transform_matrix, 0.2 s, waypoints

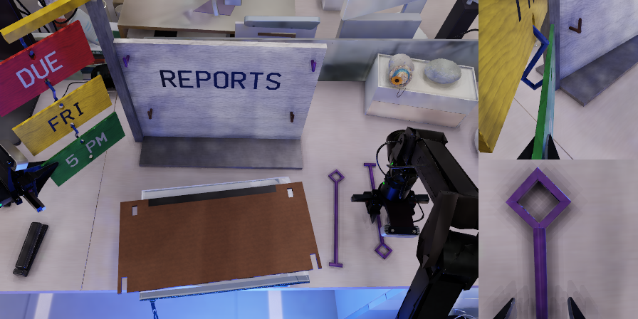R 317 -394 21, -26 4 -97, 12 99 1, 34. L 458 325 140, 63 -73 -26, -75 -66 0, 5. Camera 6 -6 899, 49 -7 -87, -10 -99 3
right matrix: -0.959 0.117 -0.257 0.317 0.111 0.993 0.035 -0.394 0.260 0.005 -0.966 0.021; gripper: 0.034
left matrix: 0.171 -0.754 0.634 0.458 -0.199 -0.657 -0.727 0.325 0.965 -0.002 -0.263 0.140; gripper: 0.005

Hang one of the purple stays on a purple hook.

right matrix: -0.963 0.112 -0.247 0.319 0.109 0.994 0.023 -0.395 0.248 -0.005 -0.969 0.013; gripper: 0.035
left matrix: 0.177 -0.762 0.623 0.464 -0.198 -0.647 -0.736 0.330 0.964 0.007 -0.266 0.133; gripper: 0.000
